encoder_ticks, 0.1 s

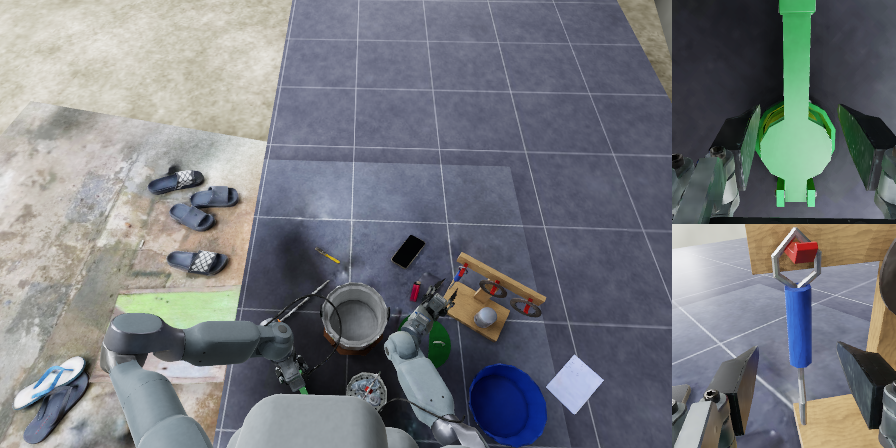R joints -58 72 0 68 29 22 56, 544 -385 183, 76 -63 -18, -64 -77 -1, 51. L joints 1 -48 85 -100 16 6 52, 236 125 98, -20 -12 -97, -51 86 0, 50. Camera 73 -28 1434, 49 3 -87, 4 -100 -1
1389,2867,2044,2819,2383,2304,2690,51,2064,1501,3017,907,2233,2116,2634,50

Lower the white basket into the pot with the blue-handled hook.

1436,2868,2055,2750,2406,2312,2651,50,2064,1501,3017,907,2233,2116,2634,50
